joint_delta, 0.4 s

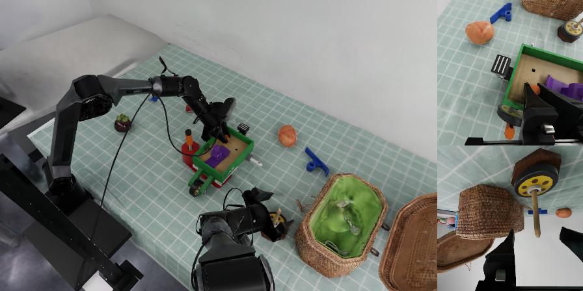R joints 48 85 -25 -87 57 -40, 296 -248 119, 80 -35 -48, 40 91 0, 87. L joints -22 120 -93 -37 49 72, 427 23 99, 17 -55 -82, -96 -28 -1, 16. Camera -67 -331 826, 49 38 -79, 61 -79 -1

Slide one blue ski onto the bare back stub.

R512454362660535265479 L500500500500500500491
